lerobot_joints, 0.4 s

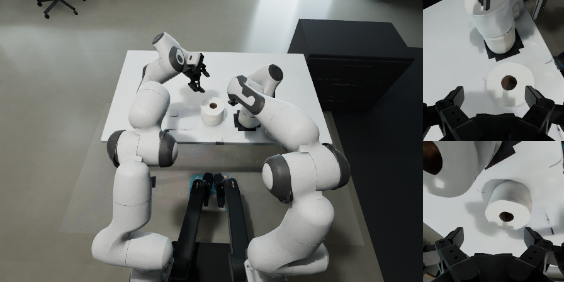R joints 1 15 10 -106 29 147 59, 711 -93 241, 42 37 -83, -86 47 -22, 84. L joints -5 40 0 -61 -37 108 66, 771 52 255, 10 -58 -81, -94 20 -26, 85. Camera -109 13 1096, 54 0 -84, 3 -100 2
{"right_j1.pos": 0.8, "right_j2.pos": 14.8, "right_j3.pos": 9.6, "right_j4.pos": -105.9, "right_j5.pos": 28.7, "right_j6.pos": 146.7, "right_j7.pos": 59.0, "right_grip.pos": 99, "left_j1.pos": -5.5, "left_j2.pos": 40.4, "left_j3.pos": 0.5, "left_j4.pos": -61.0, "left_j5.pos": -36.8, "left_j6.pos": 107.9, "left_j7.pos": 65.8, "left_grip.pos": 100}

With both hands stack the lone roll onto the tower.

{"right_j1.pos": 5.8, "right_j2.pos": 17.8, "right_j3.pos": 8.3, "right_j4.pos": -110.6, "right_j5.pos": 23.3, "right_j6.pos": 157.5, "right_j7.pos": 68.1, "right_grip.pos": 99, "left_j1.pos": -3.5, "left_j2.pos": 47.5, "left_j3.pos": 1.0, "left_j4.pos": -56.5, "left_j5.pos": -34.6, "left_j6.pos": 106.1, "left_j7.pos": 72.1, "left_grip.pos": 100}
